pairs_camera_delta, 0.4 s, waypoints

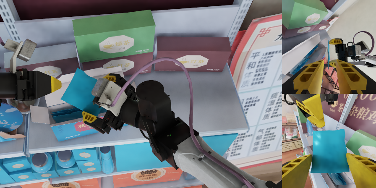R -111 11 743, -85 -30 43, 43 -87 24, 82. L -199 -21 699, 87 -2 49, 49 0 -87, 28. Camera 856, 4 -51 -86

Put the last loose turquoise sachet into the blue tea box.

R: position x=+0 y=+1 z=+1 rotation rx=-0.2 ry=+0.1 rz=-0.1 grip=-4 | L: position x=+25 y=-2 z=+22 rotation rx=-0.3 ry=-0.1 rz=+0.0 grip=+1
